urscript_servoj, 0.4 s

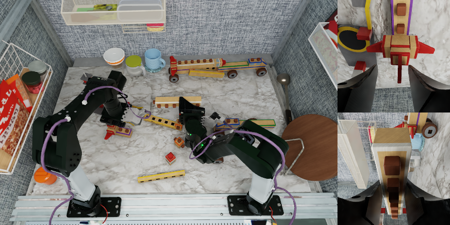R joints 48 107 38 68 51 89, 381 -44 155, 100 -6 0, 0 -4 -100, 32. L joints -15 101 81 -68 -1 89, 333 259 104, 5 0 -100, -97 25 -5, 49. Camera -117 3 859, 54 1 -84, -1 -100 -2
servoj([0.8439, 1.8666, 0.6575, 1.1893, 0.8949, 1.5498]) # right
rq_move(158) # right
servoj([-0.2686, 1.7655, 1.4168, -1.1796, -0.0209, 1.5599]) # left
rq_move(108) # left

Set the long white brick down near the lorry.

servoj([0.7644, 1.6718, 0.6758, 0.7695, 0.8016, 1.5189]) # right
rq_move(255) # right
servoj([-0.2702, 1.7573, 1.6002, -1.3957, -0.0187, 1.5582]) # left
rq_move(107) # left
